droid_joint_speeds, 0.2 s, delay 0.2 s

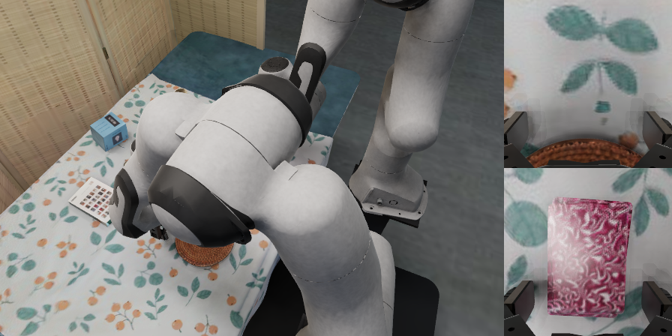R joints 14 5 -11 -167 6 172 -13, 328 -248 18, -1 -1 -100, -58 -82 1, 79. L joints 8 23 -22 -136 22 157 -78, 474 101 17, 0 0 -100, -1 -100 0, 85. Camera 69 491 926, 25 -56 -79, -92 -40 0

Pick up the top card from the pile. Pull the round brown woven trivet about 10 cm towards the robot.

[-0.01, 0.00, 0.00, 0.00, 0.01, 0.00, -0.01, 0.07, 0.00, 0.00, 0.00, 0.00, 0.00, 0.00, 0.00, 0.00]
